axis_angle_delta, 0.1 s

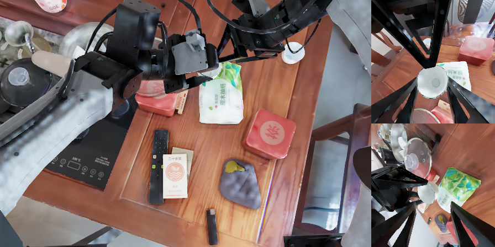R 416 -77 170, -6 58 -81, 27 -77 -58, 66. L 410 -27 144, 23 -82 -53, -97 -12 -23, 54. Camera 163 30 626, 25 -3 -97, -4 -100 2

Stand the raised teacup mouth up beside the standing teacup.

right position: 0.1 0.0 0.1; rotation: -0.17 -0.98 -0.06 0.4
left position: 0.0 0.1 0.2; rotation: -0.16 0.32 0.93 0.2; gripper: 4.9
